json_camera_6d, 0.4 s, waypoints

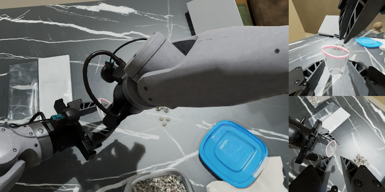R -50 21 832, -31 22 93, 58 -73 37, 18. L -76 46 891, 76 -28 58, 56 75 -36, 51. Camera 859, 0 -44 -90
{"right": {"position": [-0.050, 0.021, 0.832], "rotation": [-0.753, -0.651, -0.092, 0.582, -0.725, 0.367], "gripper": 0.018}, "left": {"position": [-0.076, 0.046, 0.891], "rotation": [0.333, -0.603, -0.725, 0.557, 0.746, -0.365], "gripper": 0.051}}

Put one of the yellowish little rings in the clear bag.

{"right": {"position": [0.015, 0.044, 0.877], "rotation": [-0.448, -0.874, 0.186, 0.885, -0.406, 0.227], "gripper": 0.017}, "left": {"position": [-0.076, 0.046, 0.891], "rotation": [0.332, -0.603, -0.725, 0.557, 0.746, -0.365], "gripper": 0.045}}
